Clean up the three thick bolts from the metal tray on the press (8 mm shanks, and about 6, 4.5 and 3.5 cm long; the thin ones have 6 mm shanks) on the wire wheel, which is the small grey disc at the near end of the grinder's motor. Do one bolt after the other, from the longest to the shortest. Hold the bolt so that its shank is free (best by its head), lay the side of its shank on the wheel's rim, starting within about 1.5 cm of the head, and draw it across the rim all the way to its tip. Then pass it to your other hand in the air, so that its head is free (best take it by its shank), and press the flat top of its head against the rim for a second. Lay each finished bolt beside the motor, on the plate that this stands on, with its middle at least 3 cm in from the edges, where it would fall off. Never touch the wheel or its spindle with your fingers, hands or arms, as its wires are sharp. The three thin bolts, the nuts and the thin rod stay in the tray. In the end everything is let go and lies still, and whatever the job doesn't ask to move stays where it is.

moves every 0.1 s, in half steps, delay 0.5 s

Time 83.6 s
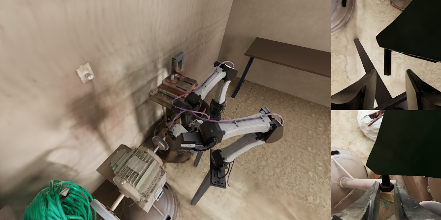C547 R522674348509545411430439462014 L526671347468580551553470579027

hold
hold
hold
hold
hold
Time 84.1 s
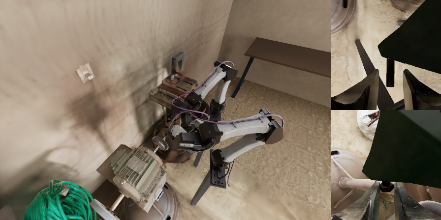C547 R523674348509545411431439462014 L525673347468580551553471579025

L498500499501500502475
L498500499501500502475
L498500501501500502489
L498500499498500501494
L498500499498500501494
L498500499498500501494
R500502500500500500514
R498502501500500500512
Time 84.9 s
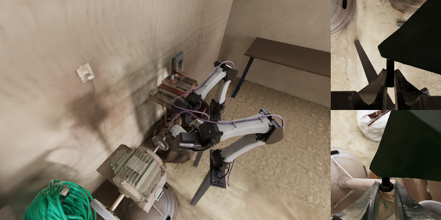C547 R523674348509545411431439462015 L525673348468579551553470579008

R500502500500500500511
hold
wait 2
R494500508
R488500516
R477500536499502498500 L509496495
